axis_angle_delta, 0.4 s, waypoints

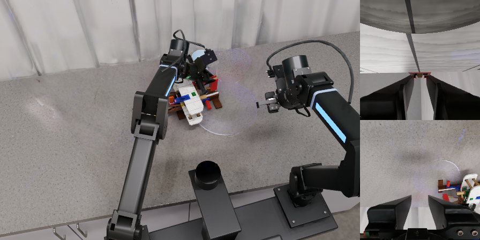R 258 -275 253, 40 -4 -91, 10 100 0, 32. L 494 -155 135, 3 -78 -63, 100 3 2, 19. Camera -237 174 1146, 50 -14 -85, -28 -96 0

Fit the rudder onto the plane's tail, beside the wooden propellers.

right position: 0.5 0.5 -0.9; rotation: 0.97 0.18 0.14 2.7; gripper: 3.1
left position: 0.0 0.0 -0.1; rotation: 0.59 0.79 0.16 0.5; gripper: 3.1
